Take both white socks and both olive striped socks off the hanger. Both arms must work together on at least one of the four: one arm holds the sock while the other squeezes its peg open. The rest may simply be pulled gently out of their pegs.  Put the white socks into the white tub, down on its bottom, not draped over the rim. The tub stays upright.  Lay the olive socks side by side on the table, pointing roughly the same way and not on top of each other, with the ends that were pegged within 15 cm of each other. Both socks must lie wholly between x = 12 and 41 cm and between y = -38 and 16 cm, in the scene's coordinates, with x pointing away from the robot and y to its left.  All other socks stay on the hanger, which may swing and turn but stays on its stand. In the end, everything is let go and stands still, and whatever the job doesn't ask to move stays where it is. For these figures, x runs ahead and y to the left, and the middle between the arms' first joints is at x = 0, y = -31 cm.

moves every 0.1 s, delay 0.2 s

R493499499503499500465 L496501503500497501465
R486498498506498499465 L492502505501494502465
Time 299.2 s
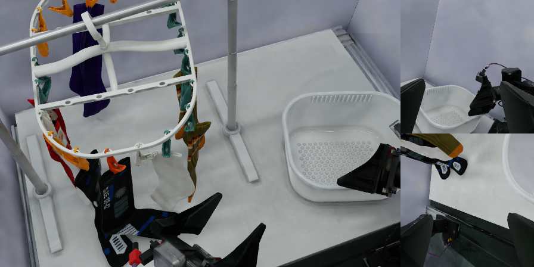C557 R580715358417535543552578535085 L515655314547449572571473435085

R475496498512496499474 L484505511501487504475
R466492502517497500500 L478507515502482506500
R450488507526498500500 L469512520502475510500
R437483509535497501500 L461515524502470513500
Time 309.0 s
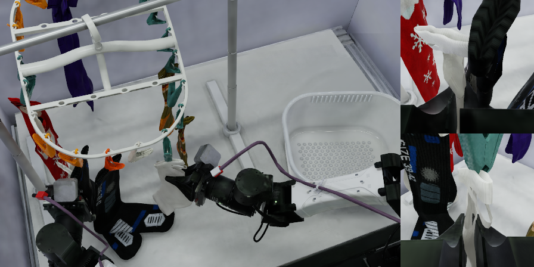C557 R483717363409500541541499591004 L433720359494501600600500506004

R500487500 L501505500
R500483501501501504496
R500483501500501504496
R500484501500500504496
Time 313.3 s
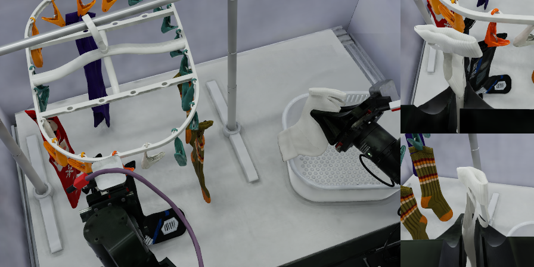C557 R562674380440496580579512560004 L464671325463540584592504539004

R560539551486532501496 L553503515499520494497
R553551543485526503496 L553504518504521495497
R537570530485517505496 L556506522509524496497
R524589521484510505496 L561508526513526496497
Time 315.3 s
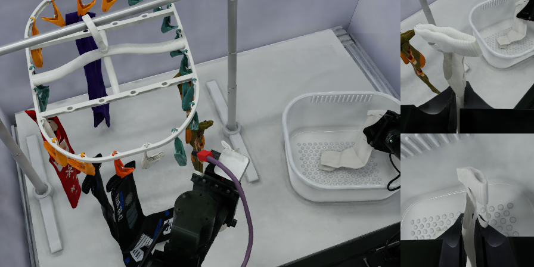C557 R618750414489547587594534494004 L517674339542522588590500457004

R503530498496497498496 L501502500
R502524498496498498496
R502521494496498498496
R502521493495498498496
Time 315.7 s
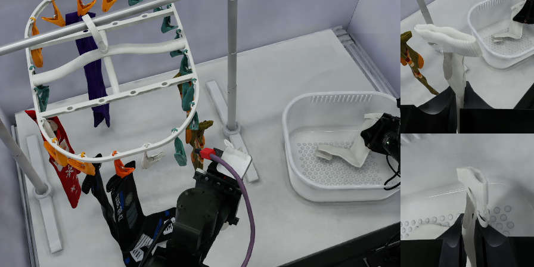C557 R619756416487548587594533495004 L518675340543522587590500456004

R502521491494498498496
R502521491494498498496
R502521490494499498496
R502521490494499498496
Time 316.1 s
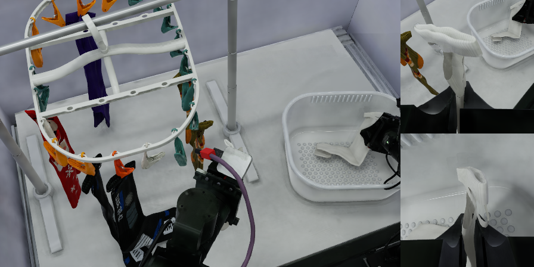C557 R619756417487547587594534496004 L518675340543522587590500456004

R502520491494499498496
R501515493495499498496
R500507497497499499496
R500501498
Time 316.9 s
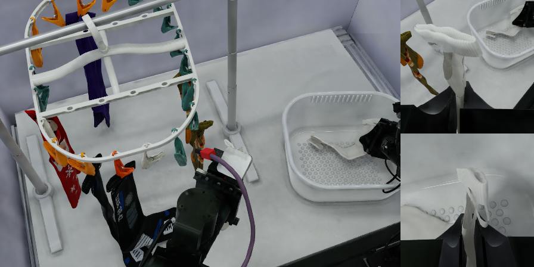C557 R619762415486552584595531496004 L518675340543522587590500456004

R500498501
R500497502
R500496502
R500496502
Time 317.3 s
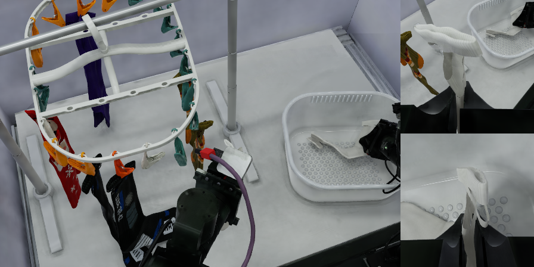C557 R619763414486553584595531496004 L518675340543522587590500456004

R500496502
R500497502
R500498502
R500498502
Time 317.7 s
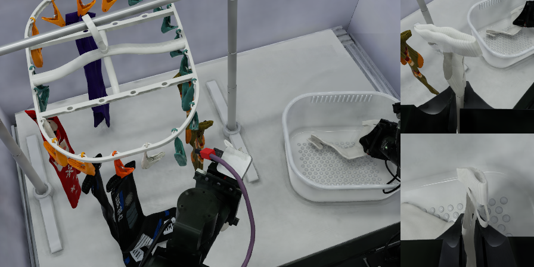C557 R619762414486553584595531496004 L517675340543523587590500456004

R500498502501501500536
R500498502501501500536
R500498502501501500531
R499498502
R499498502
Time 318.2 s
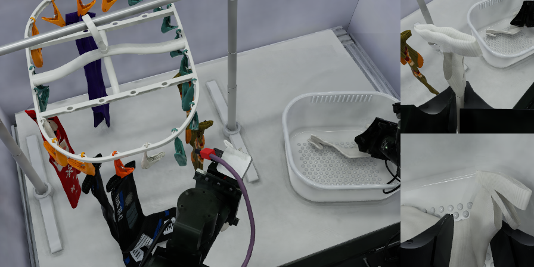C557 R619762414486553584595531496038 L517675340543523587590500456004

R499498502
R501498502
R501498502 L505499505501501500497
R501498502 L510500509
R500494501 L525500523503501501497
R501489499 L538501536504500502497
R501475496 L552501551506499502497
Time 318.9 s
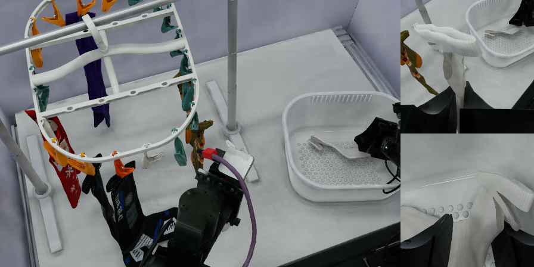C557 R619762414487553584595531496039 L519675340544523587589500455004

R501464492 L557500561507497502497
R502452484499500499500 L558495565510496501497
R503448475498501497500 L558486564512496500497
R505448464498502493500 L559480563514497499497
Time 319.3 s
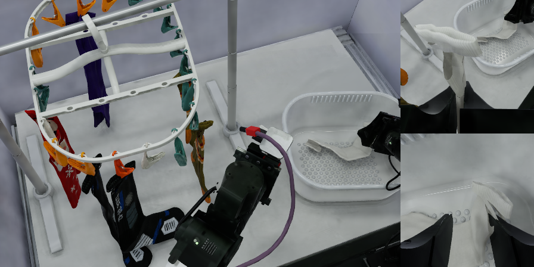C557 R619752415487547587595532497039 L536681353546528584587504451004

R506450456498503489500 L558472559516498498497
R505451453499502487500 L559473560516499498497
R507452453500501485500 L560479559515499499497
R504451458502498485500 L560485559513499500497
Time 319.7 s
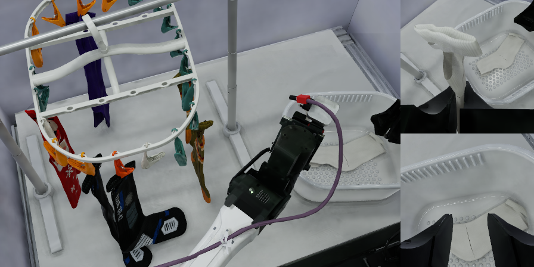C557 R619726408489536593595530500039 L556683372545525586587509452004

R500449462504495486500 L560488557512500501497
R492448467507490487500 L556500553511500503497
R487445471510486488500 L552511548510500505497
R482442474514482489500 L540532537508501509497
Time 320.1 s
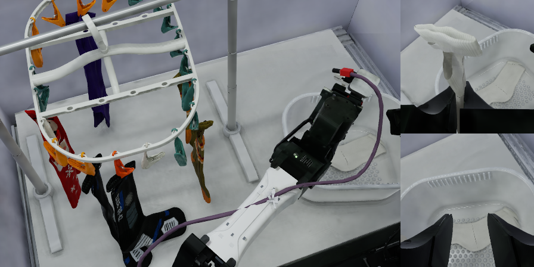C557 R618703397488524596597522507039 L577684391545519587587514452004

R479439477516480489500 L531546528506501511497
R476441479516479490500 L520555519505501512497
R473442480516477490500 L514557515505501512497
R474453485513480491500 L512563513502501512497
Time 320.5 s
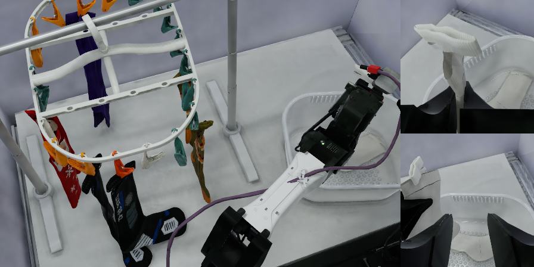C557 R613680389474507596596514524039 L590696402545520587584523451004

R474464490510482491500 L513568513500501512497
R477479495506485492500 L513568514496501512497
R480487497504488493500 L513568514494501511497
R486496500502492494500 L512564514491501510497
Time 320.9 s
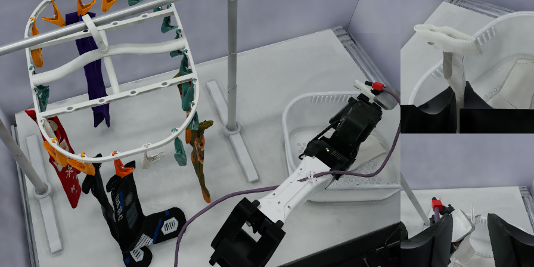C557 R608662384459493591591506541039 L595715405544526586580532450004

R489501501501494495500 L512560515490501509497
R491503502500495495500 L511552513490501508497
R492504503500496496500 L509548510490501506497
R493503503500497496500 L508547507490501505497
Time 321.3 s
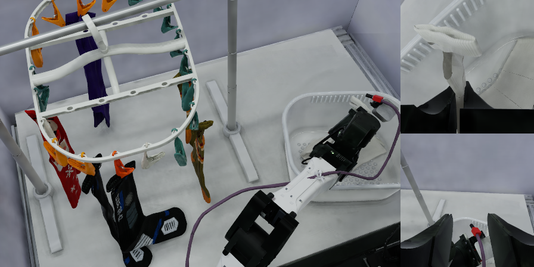C557 R606659383454491588588502547039 L599736409541537583577535447004

R493504503500497496500 L507547505490501505497
R494504504499498497500 L506544504492501504497
R496503503 L505541504493501503497
R498501501 L503535503494501503497
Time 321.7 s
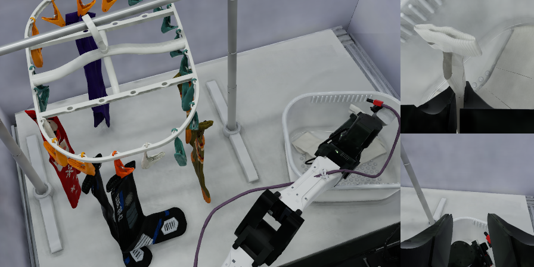C557 R604659383452492587588500548039 L602749412539545580575535444004

L503528504495501502497
R501499498 L501526501495501502497
R501499498 L499527499494501503497
R501499498 L497526497494501503497
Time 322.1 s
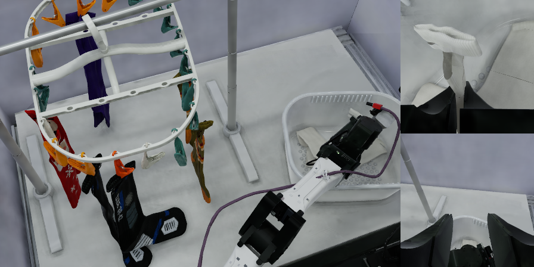C557 R603660384451493587587499549039 L605755414538547579575535443004

R501499499 L497526497494501503497
R501499499 L496526496494501503497
L496526496494501503497
L496526496494501503497
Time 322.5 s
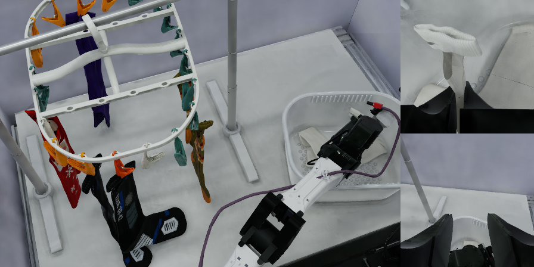C557 R603660384450493587587499550039 L605755415538547580575534443004

L496526496494501503497
L496526496494501503497
L496525496494501503497
L496525496494501503497
R501501499500500500519 L498512498497501502540
R501501499500500500519 L500500500500500500540
R501500499500500500514 L499498501501500500540
L500480505504499498509
L501464506507498495505
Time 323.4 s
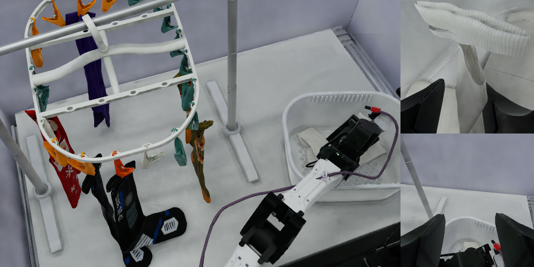C557 R603659383450492587587499550057 L605762413538552576573533441043

L501457507507498494500
L501442507508497491500
L501427506509496488500
L499408505510495484500
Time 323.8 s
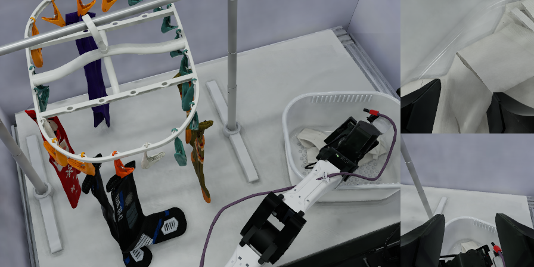C557 R603659383450492586587499550057 L605764412538554575573532440049

L498387503511494480500
L494369496513494477500
L491360489515494475500
L483362479516495474500
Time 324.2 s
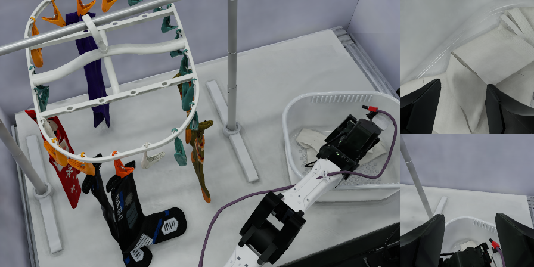C557 R603659383450493587587499550057 L605758411539552576577527442049

L481365473517495472500
L472379467518496473500
L465390463519496474500
R492501499501497500500 L452410462520496477500
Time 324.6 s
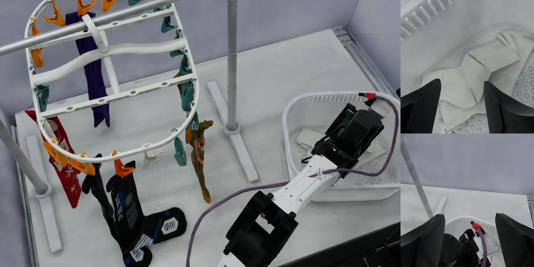C557 R603659383450493587587499550057 L598735404543544579583517446049

R485501498501494500500 L446423462520496478500
R465502496502485502500 L439433462521495480500
R448503496503479503500 L434438463522495480500
R428505497504473504500 L428439464523494481500
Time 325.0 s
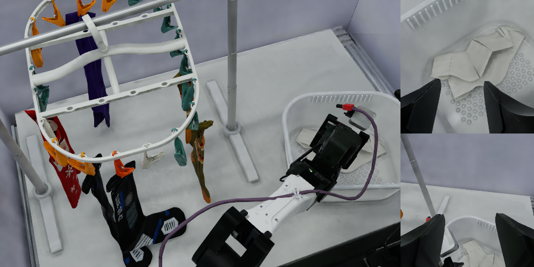C557 R601659382447492584585499553057 L584725389546535582585510448049

R414509499503469504500 L426440464523494481500
R406510498503468505500 L426441463523494481500
R406508496503468507500 L427446461523495482500
R407507490503467509500 L425452463524492484500
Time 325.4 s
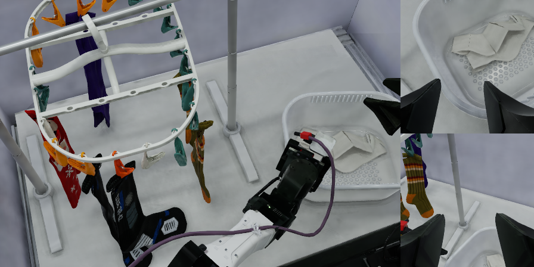C557 R581661380427490567568499574057 L562723375544524586588507453049

R410506486504467511500 L423457466524489486500
R413511483504467511500 L421461475526480488500
R416517480504466511500 L418464483528472490500
R424525480504467510500 L421467492528467493500
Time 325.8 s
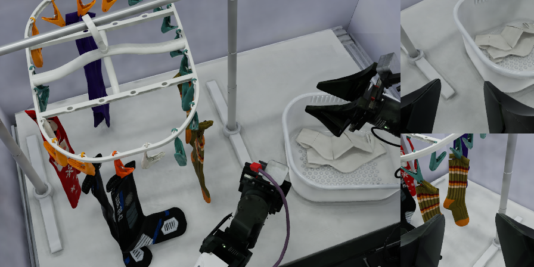C557 R552666381410488542542501591057 L539719363539509592592502460049

R434527479504468510500 L422469498527463494500
R449525479504472509500 L430466500526465495500
R461522479504476508500 L438464499525468495500
R476515480504482507500 L450465497522474495500
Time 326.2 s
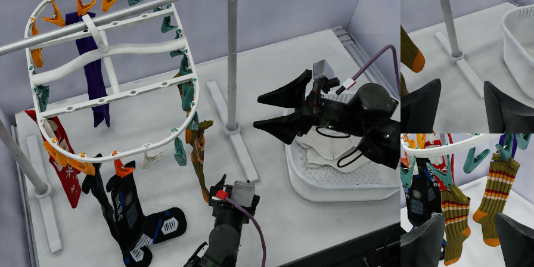C557 R527678380402485515514503599057 L520719360516493598599505484049

R485509481503486506500 L459466494519480495500
R493505484502491505500 L470467492516486495500
R497504487501494503500 L478470491513490495500
R499506490500496502500 L483475492510492496500
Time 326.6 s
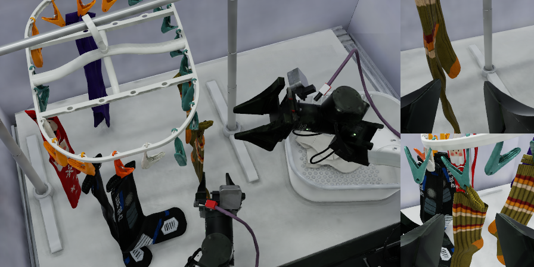C557 R518683377402480498498500600057 L510717362496481598600505505049

R499508492499497500500 L486480493508494497500
R499510493 L487482493507495498500
R498512494498498499500 L488482493507495498500
R498511495 L489484494507496498500
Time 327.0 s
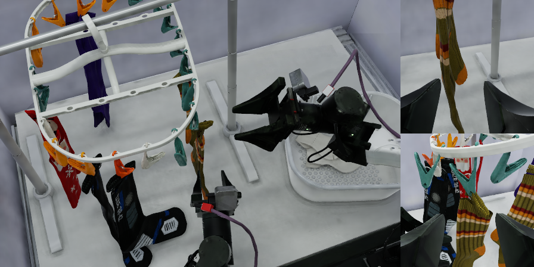C557 R518681375403477494494498600057 L507714362492477597600503509049

R499508497 L492488495505497499500
R499503499 L496495498502498500500
hold
hold
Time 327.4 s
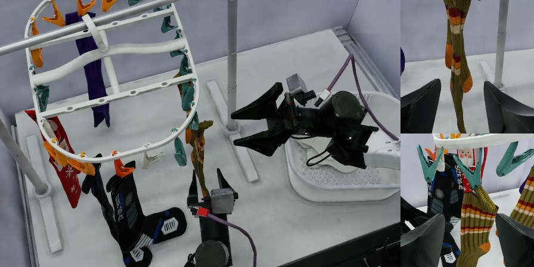C557 R518684374403478493493500600057 L505710360488472595599500513049

L502502500
L502502501
L502502501
L502502501
L502502500
L502501500
L502501500
L502501500
hold
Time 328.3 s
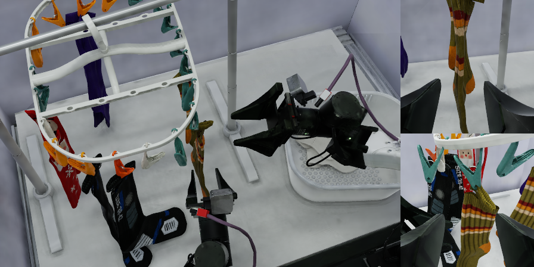C557 R518684374403478493493500600057 L504710360487471595599501514049

hold
hold
hold
hold
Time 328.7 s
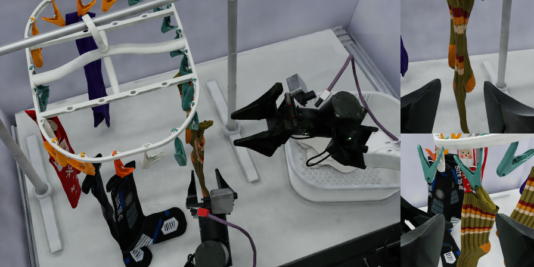C557 R518684374403478493493500600057 L504710360487472595599501514049

L500496503502500499500
L499493505503499500500
L498485511506498500500
L497475516509497500500
L495469524511497500500
L495465529512498499500
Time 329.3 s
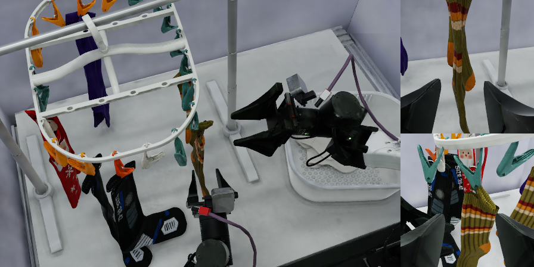C557 R518684374403478493493500600057 L504712361487473595599503515049

L496470527511500499500
L498476524510501499500
L500479516509502499500
L501481512508502498500
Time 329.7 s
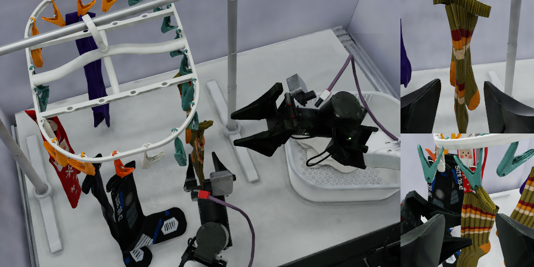C557 R518684374403478493493500600057 L502707369484468593598503518049

L500482507507502498500
L500482504506501498500
L500485503506501498500
L500486503505501498500
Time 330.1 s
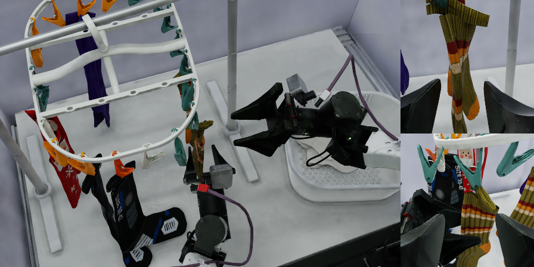C557 R518684374403478493493500600057 L502706373485466593598503517049

L500486503505501498500
L500487503505501498500
L499488502504500498500
L500493501503500498500
